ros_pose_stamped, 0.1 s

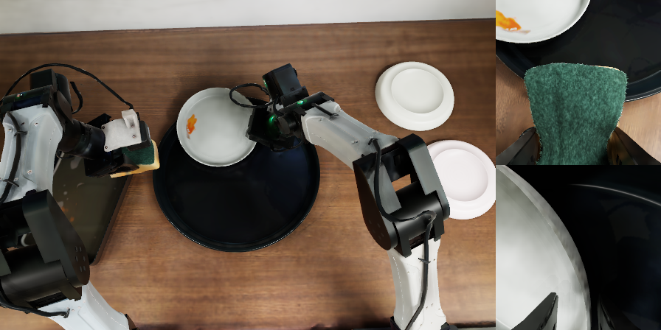R 445 12 24, 23 44 -87, -15 -86 -48, 28. L 361 258 121, 10 -48 -87, -98 -20 0, 46. Camera 22 37 905, 37 -1 -93, -3 -100 0
right_pose: {position: {x: 0.4449, y: 0.0120, z: 0.0242}, orientation: {x: -0.961, y: 0.103, z: -0.094, w: 0.239}}
right_gripper: {position: 0.0276}
left_pose: {position: {x: 0.3608, y: 0.2577, z: 0.1214}, orientation: {x: 0.751, y: -0.610, z: 0.196, w: 0.159}}
left_gripper: {position: 0.0457}

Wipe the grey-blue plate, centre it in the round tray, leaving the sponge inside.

right_pose: {position: {x: 0.4435, y: 0.0070, z: 0.0213}, orientation: {x: -0.962, y: 0.099, z: -0.093, w: 0.235}}
right_gripper: {position: 0.0206}
left_pose: {position: {x: 0.3607, y: 0.2576, z: 0.1215}, orientation: {x: 0.751, y: -0.610, z: 0.195, w: 0.159}}
left_gripper: {position: 0.0430}
